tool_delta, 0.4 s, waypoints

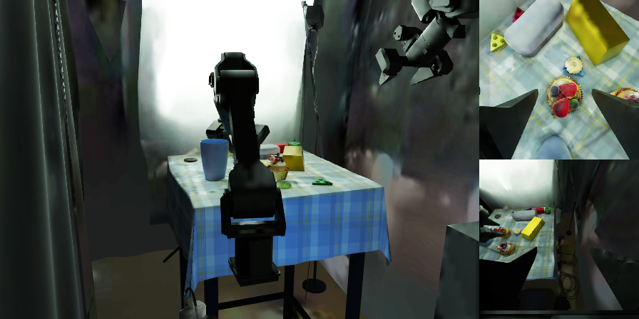R 404 38 1010, -21 67 72, 96 1 27, 86. L 13 245 1111, 30 86 41, 82 -1 -58, 86. Camera 308, 0 24 97, 100 0 0

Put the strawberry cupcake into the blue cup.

R500500500500500500500 L501499502499501501500
